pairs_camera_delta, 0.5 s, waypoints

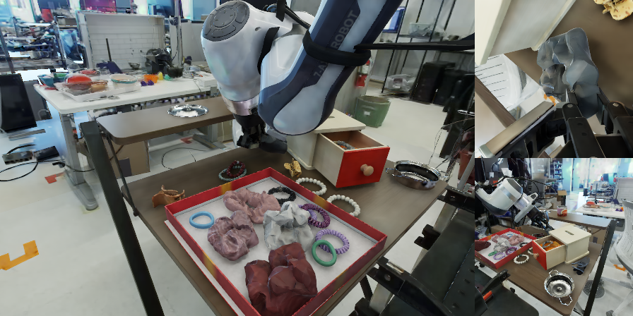R 54 -51 675, 21 39 89, -39 87 -29, 23. Camera 336, 4 -89 -46

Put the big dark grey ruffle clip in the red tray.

position x=+10 y=-11 z=-12 rotation rx=-0.1 ry=+1.2 rz=-0.9 grip=-23
